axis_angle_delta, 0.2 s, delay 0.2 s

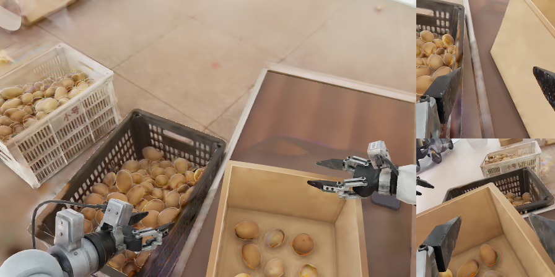R 547 -286 256, 41 86 -30, 84 -49 -24, 72. L 487 53 200, 62 -59 -51, -54 -80 27, 73. Camera 68 -26 926, 66 -4 -75, -6 -100 0

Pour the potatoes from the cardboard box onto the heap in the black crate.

right position: 2.5 0.5 0.2; rotation: -0.71 -0.14 0.69 12.3; gripper: 7.1
left position: -2.6 -5.4 2.0; rotation: 0.80 0.59 0.08 9.6; gripper: 7.1
